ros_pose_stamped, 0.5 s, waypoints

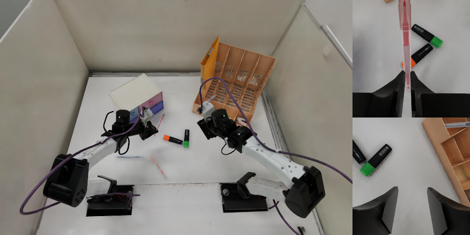R 271 -151 168, 70 31 -65, 56 -80 22, 45. L 277 101 131, 40 -83 -38, -87 -47 13, 10. Camera -171 22 969, 52 -2 -85, -2 -100 1
right_pose: {position: {x: 0.2706, y: -0.1513, z: 0.1676}, orientation: {x: -0.852, y: -0.314, z: -0.418, w: 0.025}}
right_gripper: {position: 0.0447}
left_pose: {position: {x: 0.2771, y: 0.1012, z: 0.1312}, orientation: {x: 0.732, y: -0.394, z: 0.449, w: 0.328}}
left_gripper: {position: 0.0100}

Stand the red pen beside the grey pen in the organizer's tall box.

right_pose: {position: {x: 0.2213, y: -0.0097, z: 0.1995}, orientation: {x: -0.808, y: -0.112, z: -0.529, w: 0.234}}
right_gripper: {position: 0.0450}
left_pose: {position: {x: 0.2649, y: 0.0390, z: 0.1320}, orientation: {x: 0.603, y: -0.458, z: 0.517, w: 0.399}}
left_gripper: {position: 0.0000}
